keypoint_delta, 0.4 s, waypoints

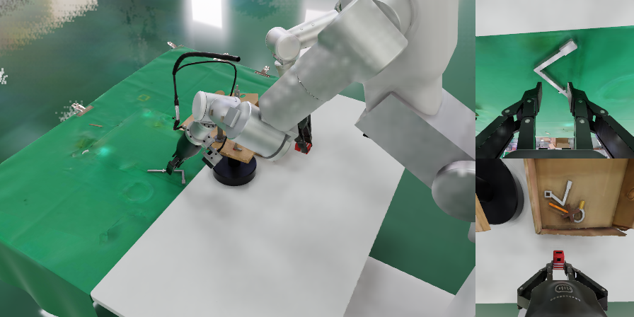R 235 965 1096, 30 94 -17, 52 -1 85, 30. L -213 1002 1030, -42 86 28, -56 0 -83, 35. Camera 1033, 0 68 73, 100 0 0

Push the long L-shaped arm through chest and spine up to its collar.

R500500500508500512493500488 L494515507500499500500499500
